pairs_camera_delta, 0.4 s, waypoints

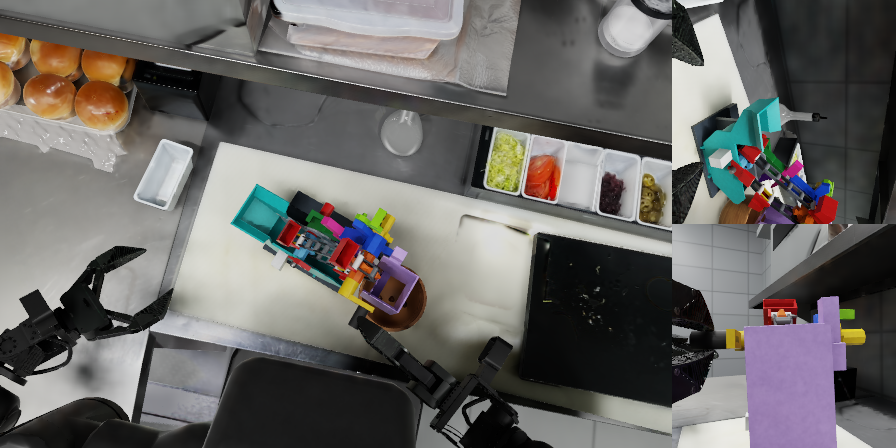R 39 158 866, -76 -63 16, 0 24 97, 18. L -294 73 940, 77 -50 39, 61 75 -24, 85. Camera 1110, 0 -24 -97

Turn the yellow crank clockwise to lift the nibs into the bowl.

R: position x=-4 y=+1 z=+19 grip=-12 | L: position x=+0 y=+0 z=+0 rotation rx=+0.0 ry=+0.0 rz=-0.1 grip=+1
